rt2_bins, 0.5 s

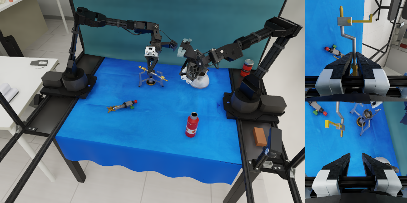R -35 -130 233, 43 57 -70, 90 -25 35, 27. L -28 23 216, -73 -2 -68, -68 0 73, 7. Camera -819 -128 792, 70 13 -70, 17 -99 -1

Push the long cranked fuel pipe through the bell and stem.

0 116 157 107 139 97 109 138 131 95 93 131 140 124 255
